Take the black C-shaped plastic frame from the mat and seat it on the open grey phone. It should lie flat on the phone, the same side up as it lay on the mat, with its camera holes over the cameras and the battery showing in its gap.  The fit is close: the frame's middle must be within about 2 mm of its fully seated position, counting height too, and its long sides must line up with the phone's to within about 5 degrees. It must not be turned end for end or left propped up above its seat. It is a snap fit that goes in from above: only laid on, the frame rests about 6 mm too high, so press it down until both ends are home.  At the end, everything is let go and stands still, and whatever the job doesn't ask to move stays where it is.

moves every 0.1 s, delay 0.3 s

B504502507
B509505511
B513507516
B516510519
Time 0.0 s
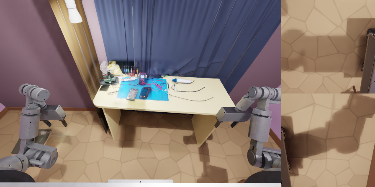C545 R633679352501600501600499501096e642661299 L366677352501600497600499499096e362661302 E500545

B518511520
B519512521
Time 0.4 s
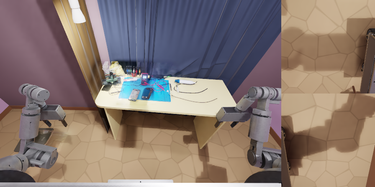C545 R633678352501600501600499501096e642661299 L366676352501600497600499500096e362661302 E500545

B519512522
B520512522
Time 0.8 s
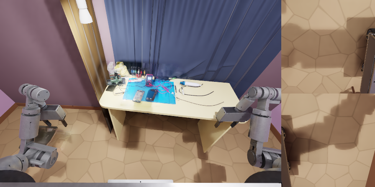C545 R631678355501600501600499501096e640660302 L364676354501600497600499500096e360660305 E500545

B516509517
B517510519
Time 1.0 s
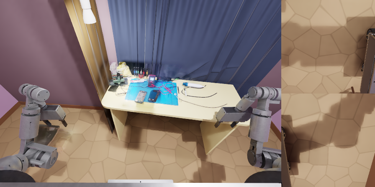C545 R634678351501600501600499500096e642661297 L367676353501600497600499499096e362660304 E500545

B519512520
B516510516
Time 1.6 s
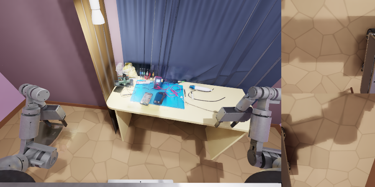C544 R633673355501600501600499502096e642655302 L366671351501600497600499501096e363655302 E500545

B519512521
B520512522
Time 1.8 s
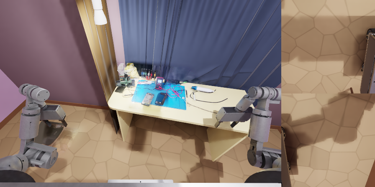C545 R633679354501600501600499501096e641662300 L366677352501600497600499500096e362662303 E500545

B515509517
B516509517
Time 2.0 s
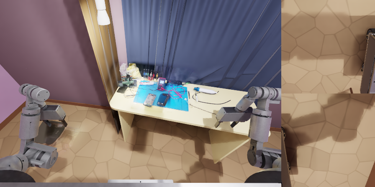C545 R634680353501600501600499501096e642662300 L367678352501600497600499500096e363662302 E500545

B516509517
B517510519
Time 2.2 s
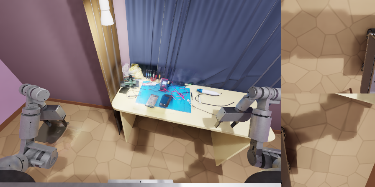C545 R632679358501600501600499500096e640661304 L365677359501600497600499499096e361661310 E500545

B519512520
B516510516
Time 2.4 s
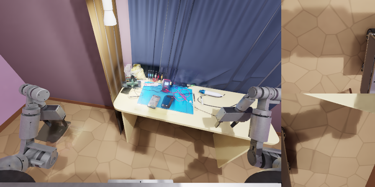C545 R630676350501600501600499500096e638659297 L363674352501600497600499499096e358658302 E500545

B516510516
B516509517
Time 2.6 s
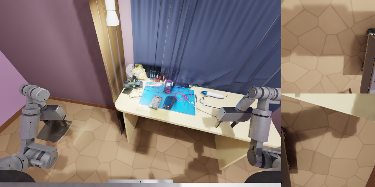C545 R630676351501600501600499500096e638659297 L362674352501600497600499499096e358658302 E500545

B517510519
B519511520
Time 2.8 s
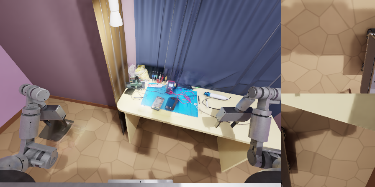C545 R636676352501600501600499501096e644658298 L368674351501600497600499500096e365658301 E500545

B519512522
B520512522
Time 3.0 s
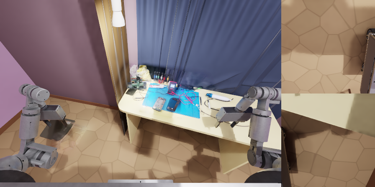C545 R633676358501600501600499502096e641658305 L365674356501600497600499500096e362658306 E500545

B520512522
B520511522
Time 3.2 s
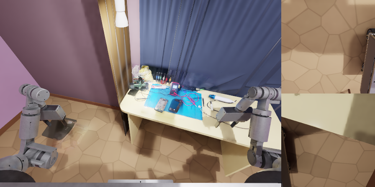C545 R635677355501600501600499501096e644659302 L368675353501600497600499500096e364659304 E500545

B520511522
B519511522
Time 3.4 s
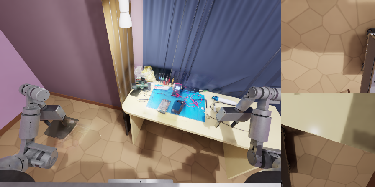C545 R634679351501600501600499501096e642661297 L367677349501600497600499500096e363661300 E500545

B515509517
B511506511
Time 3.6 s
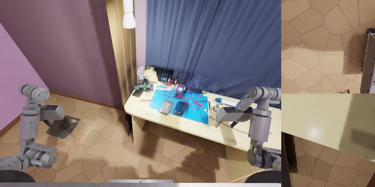C545 R634678355501600501600499501096e642660301 L367676354501600497600499500096e363660305 E500545

B507504507
hold
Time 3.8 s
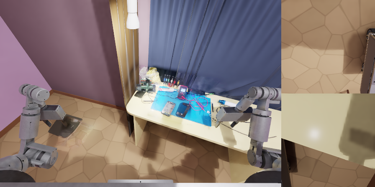C544 R633680353501600501600499501096e641662300 L365678352501600497600499500096e362662303 E500545

hold
hold
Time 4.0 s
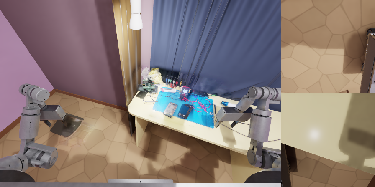C545 R635678351501600501600499500096e643661297 L368676353501600497600499499096e364660303 E500545

hold
hold
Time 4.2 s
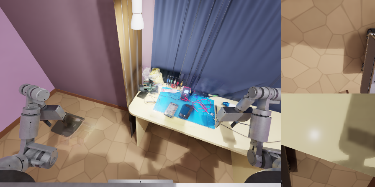C544 R634676357501600501600499501096e643658303 L367674355501600497600499500096e364658305 E500545

R497501506500503501500e494500503
R488503523501512502500e479498513
R476504542501521504500e461493525
R465505554500526505500e446487534
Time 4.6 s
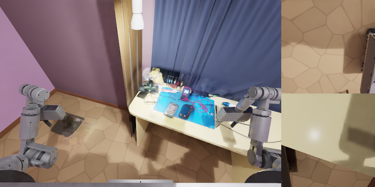C544 R634676357501600501600499500096e642658304 L367674355501600497600499500096e364658306 E500545

R455503559499528504500e437479538
R447499558498526502500e434471538
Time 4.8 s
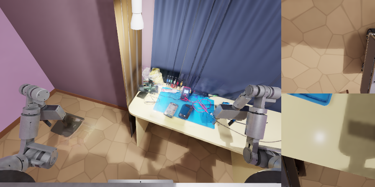C544 R631677364500600501599501488096e636657307 L367674355501600497600499500096e364658305 E500545

R444495552498521500500e436465534
R447490542499516498500e444465527
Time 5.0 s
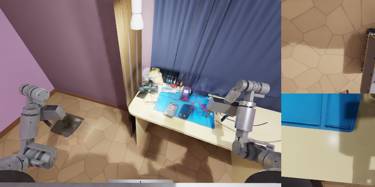C544 R624678376497600501594503467096e624654315 L367674355501600497600499500096e364658305 E500545

R457489530500511498500e457470519
R473492517500505498500e474480510
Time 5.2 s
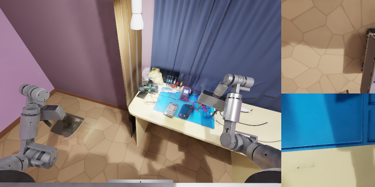C544 R613678388497600500586503449096e611647322 L367674355501600497600499500096e364658305 E500545

R488496506e490492504
R497499501
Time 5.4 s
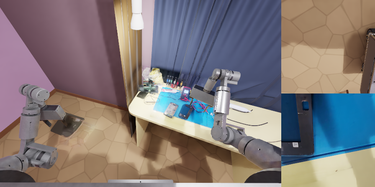C544 R602676396499600500580501440096e600640327 L367674355501600497600499500096e364658305 E500545

hold
hold
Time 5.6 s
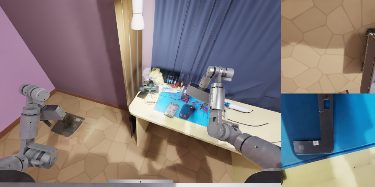C544 R598675399500600500578500438096e595637329 L367674355501600497600499500096e364658305 E500545

hold
R501522502e507509494
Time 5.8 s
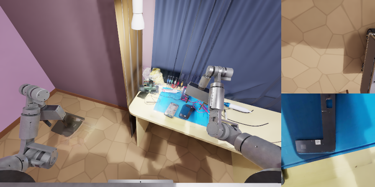C544 R597674399500600500578500438096e595637329 L367674355501600497600499500096e364658305 E500545

R501564501500497500500e520525482
R501572495499497500500e523528478
R502537493e512515488
R502507498
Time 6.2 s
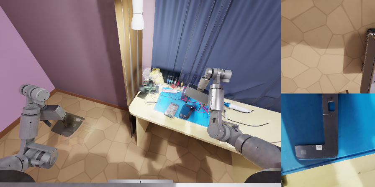C544 R597683400500600501579501439096e597640327 L367674355501600497600499500096e364658305 E500545

hold
hold
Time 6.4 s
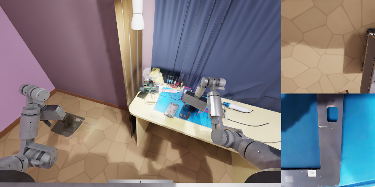C544 R597695399500600500580500440096e601644323 L367674355501600497600499500096e364658305 E500545

hold
hold
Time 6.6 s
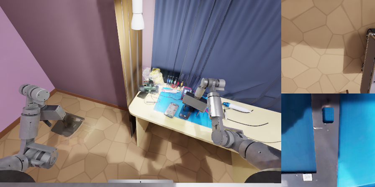C544 R598696398500600500580500440096e602645323 L367674355501600497600499500096e364658305 E500545

R500501500501500500460
R500502501501499500460
R500503501500499500464
R500502501500500500475
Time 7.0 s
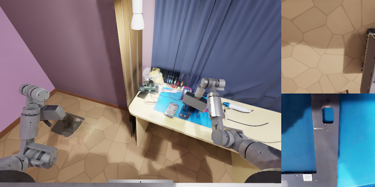C544 R598696399500600500580500440084e602645323 L367674355501600497600499500096e364658305 E500545

R500502501500500500491
hold
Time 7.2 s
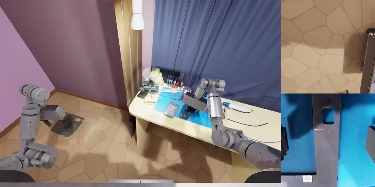C544 R598697399500600500580500440052e602645323 L367674355501600497600499500096e364658305 E500545

R501501501
R501502500
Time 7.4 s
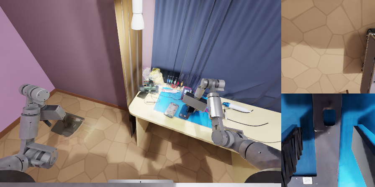C544 R598697399500600500580500441037e602645323 L367674355501600497600499500096e364658305 E500545

R500503500
R500503500
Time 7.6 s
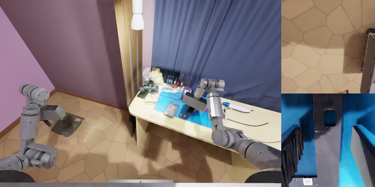C544 R598697399500600500581500441036e602645323 L367674355501600497600499500096e364658305 E500545

hold
R500501500
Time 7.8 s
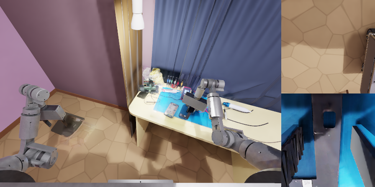C544 R598698399500600500580500441036e602645323 L367674355501600497600499500096e364658305 E500545

R500501500
R500502500
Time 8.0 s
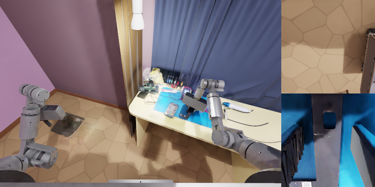C544 R598698399500600500581500441036e602645323 L367674355501600497600499500096e364658305 E500545

hold
R500501500
R500502500
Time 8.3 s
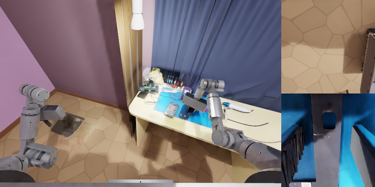C544 R598698399500600500581500441036e602645322 L367674355501600497600499500096e364658305 E500545

hold
hold
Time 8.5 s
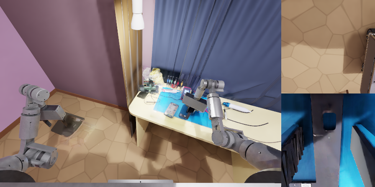C544 R598699399500600500580500441036e602646322 L367674355501600497600499500096e364658305 E500545

R500502500
R500502500
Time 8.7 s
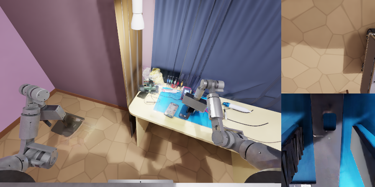C544 R598699399500600500580500441036e602646322 L367674355501600497600499500096e364658305 E500545

R500500500
R500500500
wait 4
R500501500500500500478
R500501500500500500478
R500500500500500500493
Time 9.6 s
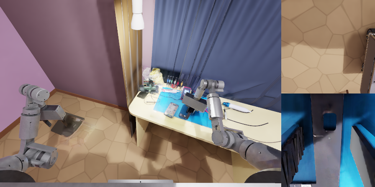C544 R598699399500600500580500441035e602646322 L367674355501600497600499500096e364658305 E500545

R500500500500500500495
R500500500500500500495
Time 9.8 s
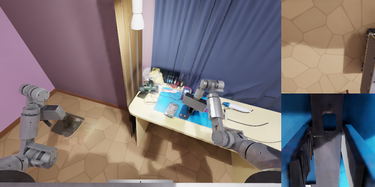C544 R598699399500600500580500441020e602646322 L367674355501600497600499500096e364658305 E500545

R500500500500500500495
R496499504500500500505
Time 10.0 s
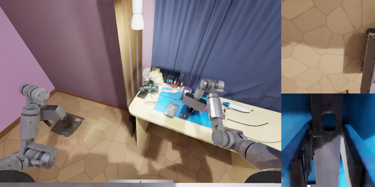C544 R598699399500600500580500441020e602645322 L367674355501600497600499500096e364658305 E500545

R491498508
R492498507
R493489507
R492481509
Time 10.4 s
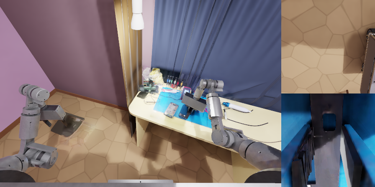C544 R597699400500600500580500440019e602645323 L367674355501600497600499500096e364658305 E500545

R489473511
R487468511
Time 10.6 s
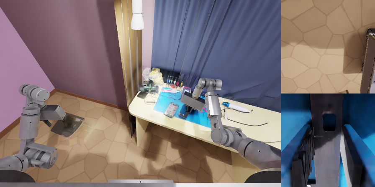C544 R595698402500600500580500441019e601643325 L367674355501600497600499500096e364658305 E500545

R492481507
R498495502
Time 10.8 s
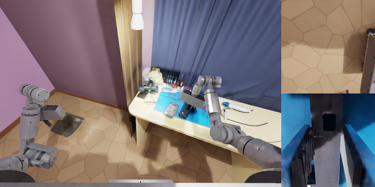C544 R593693403500600500580500441020e599640327 L367674355501600497600499500096e364658305 E500545

hold
hold
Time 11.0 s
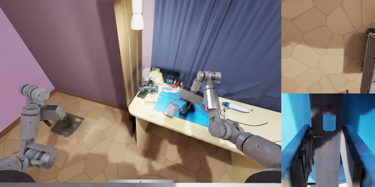C544 R591687405500600500580500441020e598637330 L367674355501600497600499500096e364658305 E500545

R476506497499497501500e488498498
R432518490498493502500e467493493
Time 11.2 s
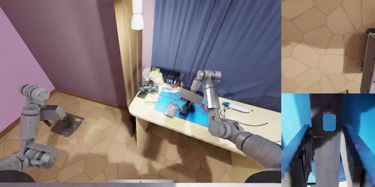C544 R591687406500600500580500441020e597637330 L367674355501600497600499500096e364658305 E500545

R424519486498492502500e463492491
R462508491498495501500e481495495
R492501498
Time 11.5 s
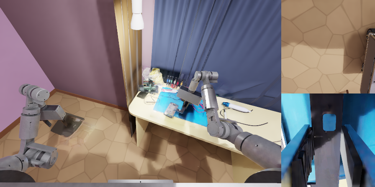C544 R582689404499600499582500443020e594636329 L367674355501600497600499500096e364658305 E500545

hold
hold
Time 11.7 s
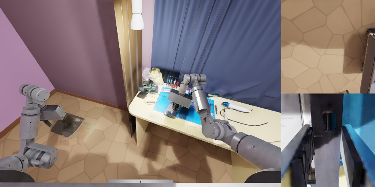C544 R569692402498600498585500447020e587635328 L367674355501600497600499500096e364658305 E500545

hold
R500502501
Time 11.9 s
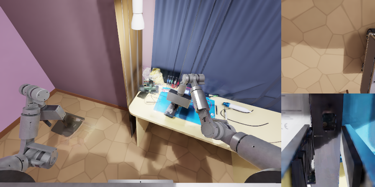C544 R568693402498600497585500448020e587634328 L367674355501600497600499500096e364658305 E500545

R499503502
R500502501
R500502500
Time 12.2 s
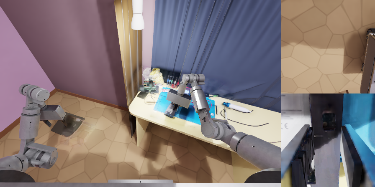C544 R568693402498600497585500448020e587634328 L367674355501600497600499500096e364658305 E500545

R500504500
R500504500
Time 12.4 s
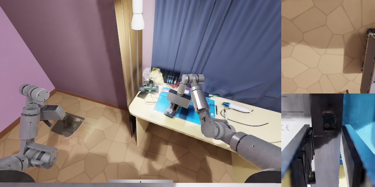C544 R567693402498600497585500448020e587634328 L367674355501600497600499500096e364658305 E500545

R500503500
R500503500
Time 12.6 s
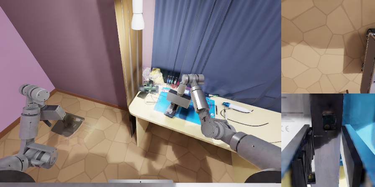C544 R567694402498600497585500448020e587634328 L367674355501600497600499500096e364658305 E500545

R500503500
hold
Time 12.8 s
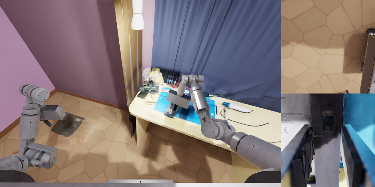C544 R567694402498600497585500448020e587634328 L367674355501600497600499500096e364658305 E500545

R500501500
R500501500
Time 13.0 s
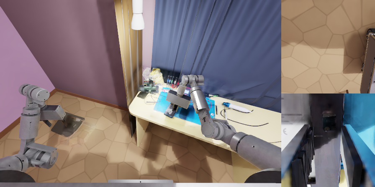C544 R567695402498600497585500448020e587634328 L367674355501600497600499500096e364658305 E500545

R501502500
R501502500
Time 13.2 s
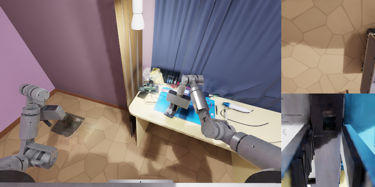C544 R567695402498600497585500448020e587634328 L367674355501600497600499500096e364658305 E500545

R500502500
hold
hold
